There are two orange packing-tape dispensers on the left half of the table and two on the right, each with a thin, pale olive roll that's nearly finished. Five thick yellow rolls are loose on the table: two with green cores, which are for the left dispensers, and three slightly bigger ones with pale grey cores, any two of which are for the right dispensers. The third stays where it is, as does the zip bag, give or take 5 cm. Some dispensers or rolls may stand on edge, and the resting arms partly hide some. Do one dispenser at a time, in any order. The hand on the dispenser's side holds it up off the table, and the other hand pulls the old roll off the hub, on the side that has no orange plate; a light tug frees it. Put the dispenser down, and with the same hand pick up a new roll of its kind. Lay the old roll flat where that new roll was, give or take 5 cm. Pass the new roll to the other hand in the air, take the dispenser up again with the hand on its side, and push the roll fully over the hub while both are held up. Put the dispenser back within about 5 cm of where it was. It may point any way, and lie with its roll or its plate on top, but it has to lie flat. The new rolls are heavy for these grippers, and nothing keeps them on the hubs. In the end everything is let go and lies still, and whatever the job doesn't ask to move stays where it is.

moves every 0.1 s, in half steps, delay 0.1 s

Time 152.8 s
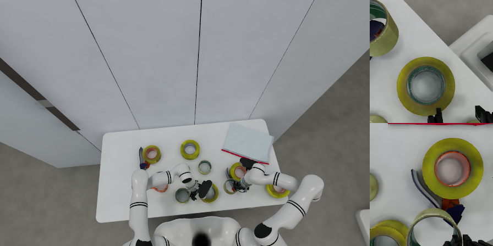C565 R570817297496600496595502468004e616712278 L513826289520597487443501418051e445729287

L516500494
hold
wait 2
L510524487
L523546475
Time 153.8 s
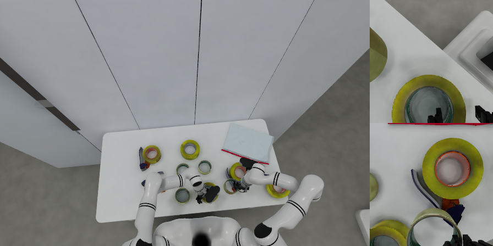C565 R570817297496600496595502468004e616712278 L521837284519597485438500422051e458736285

L503524495
L501508498
L500502500500500500460
L501500498500500500460
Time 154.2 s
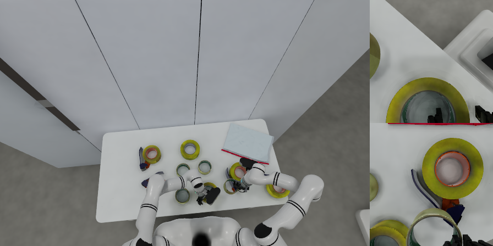C565 R570817297496600496595502468004e616712278 L521841283519597485438499422044e460738284

L501500498500500500463
L501500498500500500479
L501500498500500500479
L501500498500500500479
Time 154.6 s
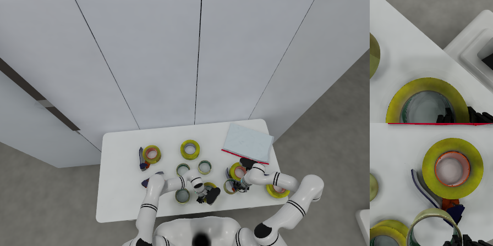C565 R570817297496600496595502468004e616712278 L521841283518597485438500422022e459738284

L500468500
L500434500
R468504498502506496497 L481424517505490489490
R436510499503512493497 L458432529509478482490
R399524490506492496497 L420450542513464473490
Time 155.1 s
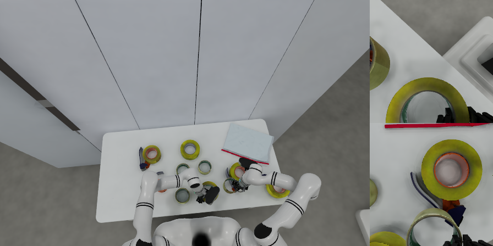C565 R567818298499600498593500463004e613714281 L519830284524596487442503418022e449732285

R389540487510478498497 L404460550518454462490
R386544479500452500497 L382466553517446459490e294490394
R396542477493432501497 L379466554518442458490e321494355
R434544491496454500497 L374474556517438459490
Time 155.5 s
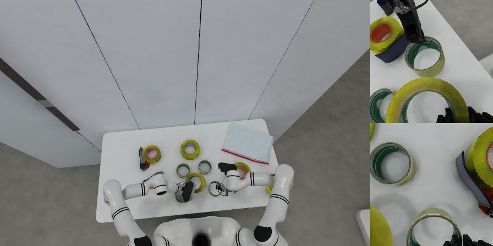C565 R545826295500600501599500487004e597725291 L501821294550586511476526406022e414729272

R467546491496478498497 L370484549513436459490
R491544496498492499497 L391492539509446467490
R495542497 L409500532507456477490e475462464
R502526496 L453498520505478489490e492476494
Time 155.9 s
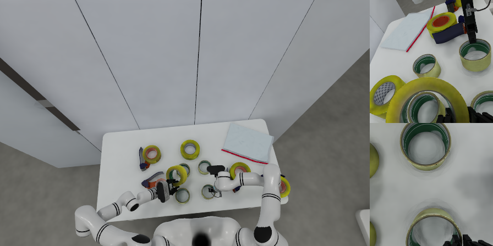C565 R538835295499600499600501504004e588731293 L480818303561568540522534409022e395727248

R498508495 L481496513503494499490
R499502497500500500523 L500492509
R499500497500500500523 L499494506
R499500497498500499517 L499494506
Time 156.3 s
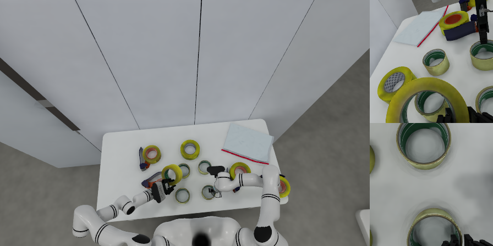C565 R538837295500600499600500503016e588733293 L475818304560567544528534410022e394724248

L499494506
L500496504
hold
hold
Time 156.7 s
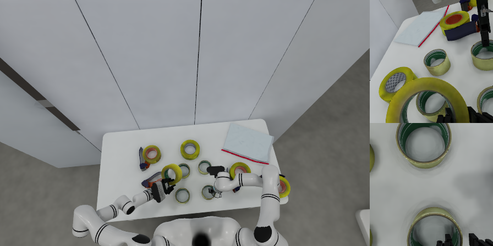C565 R538837294500600498600500503026e588733293 L475818305560566545529535411022e394724246

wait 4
R498474499 L508472519514500498490
R496446500499498502500 L518446537528502498490
R467452500494492517537 L521446541512496497490
R442470492486488529537 L519458540493492501490
R413474501486488544524 L519474544471492510490
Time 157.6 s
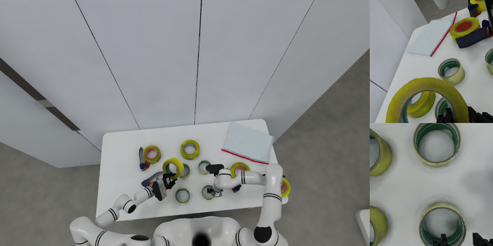C565 R533829293492599493599508509047e590730293 L478808313559562552528544415022e394731240

R396472519491486557506 L521492541453496520490
R405458552501492563500 L527498541465504517490
R418446576512500563500 L531504541481508511490
R440438598521506559500 L524530516492500485490
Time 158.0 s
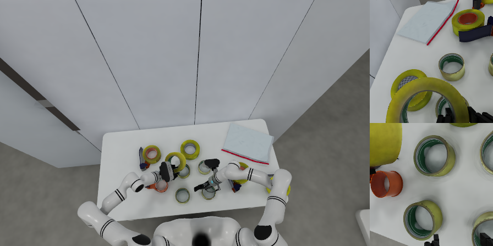C565 R512821298453587487585549521061e598735287 L482807321551578535527524407022e399732254

R457436606525510554500 L519544498501492461490
R473436609530512549500 L500554487499484460490e508594413
R484438608529514547500 L500546487497484465490
R480466584520514534500 L504522491497490479490
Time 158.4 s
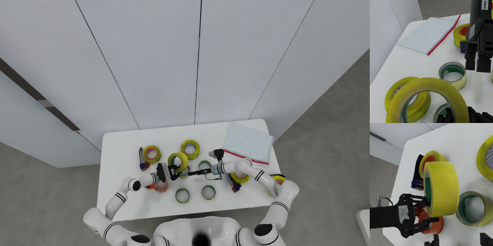C565 R503806319422563505561572532061e603744277 L485814322566565538533521408022e402743248

R471492557510512520500 L502510492493494492490
R457512526505504509500 L504500497
R453526515 L504500497
R455528507
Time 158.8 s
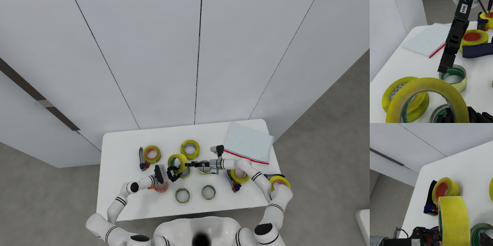C565 R496805330415551515553577535061e597752275 L485816321568562539537517409022e404748244

R462526506 L504500497
R480514504
R496506500
R502502501500500500460
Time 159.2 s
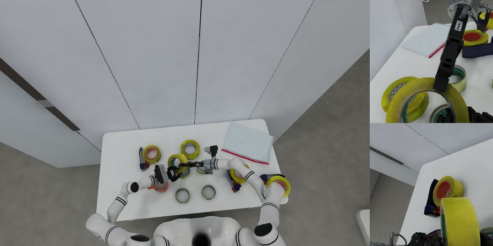C565 R489809331415551514553577535061e591754277 L485816321568562539537516409022e404748244

R502502501500500500460
R502500501500500500460
R500500500500500500460
R500500500500500500460
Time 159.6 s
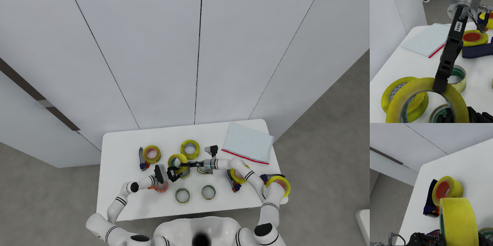C565 R490809331415551514553577535047e591754277 L485816321568562539537516409022e404748244

R500500500500500500460
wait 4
L500500500500500500530
L500500500500500500530
L500500500502500501524
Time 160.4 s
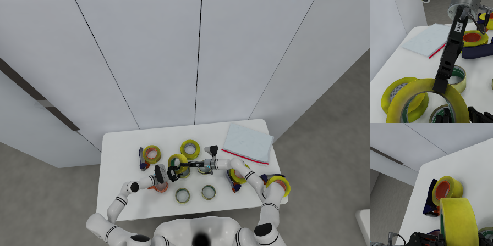C565 R490809331416552514553577535047e591754277 L485815321568562539537516409036e404748244

L498502499502500501506
L497504496
L496504498
hold
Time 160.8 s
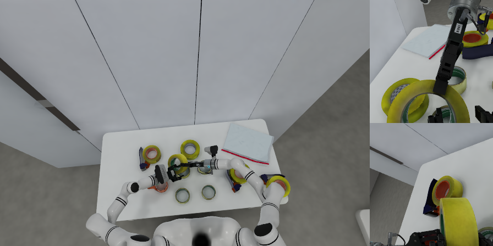C565 R490809331416552514553577535047e591754277 L485815321568561539537517409050e404748243

L479484488
L458464476
L436468472492488498511
L424484469482476496511
